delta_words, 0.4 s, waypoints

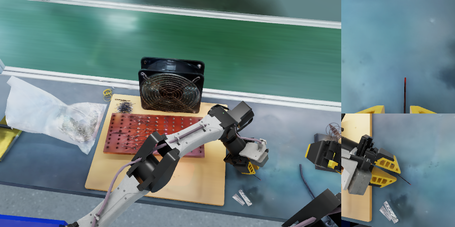R 390 742 346, -39 76 52, 85 52 -12, 94. L 264 939 406, 61 63 -48, -63 2 -77, 15. Camera 968, 0 84 55, 100 0 0

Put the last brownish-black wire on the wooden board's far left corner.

R away 1 tipaway 0 L left 4 down 23 near 3 tipnear 1 tipleft 3 close 1
